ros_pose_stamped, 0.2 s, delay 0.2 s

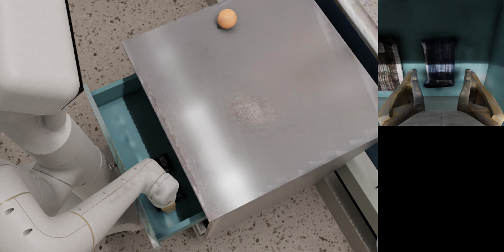R 247 -171 -209, 7 2 -100, 20 -98 0, 79. Camera 264 -400 1003, 9 34 -94, 97 -25 0
pose: {position: {x: 0.2472, y: -0.1715, z: -0.2093}, orientation: {x: -0.995, y: -0.098, z: -0.035, w: 0.005}}
gripper: {position: 0.0791}

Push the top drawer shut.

pose: {position: {x: 0.2337, y: -0.1769, z: -0.1263}, orientation: {x: -0.994, y: -0.094, z: -0.038, w: 0.050}}
gripper: {position: 0.0720}
